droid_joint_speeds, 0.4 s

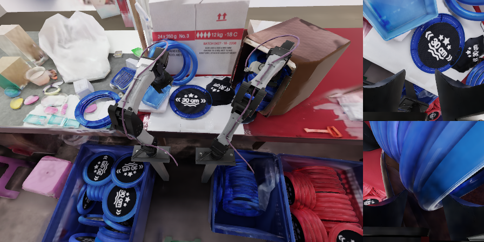R joints -37 111 120 -72 -4 -103, 359 -491 241, 40 -22 -89, 82 -34 46, 65. L joints -17 79 89 -72 -13 -60, 292 107 247, 50 8 -86, 64 -71 30, 57. Camera -299 -40 866, 52 6 -85, 5 -100 -4

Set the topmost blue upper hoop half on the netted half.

[0.00, 0.00, -0.01, -0.01, -0.01, -0.01, 0.26, 0.00, 0.00, 0.00, 0.00, 0.00, 0.00, 0.35]
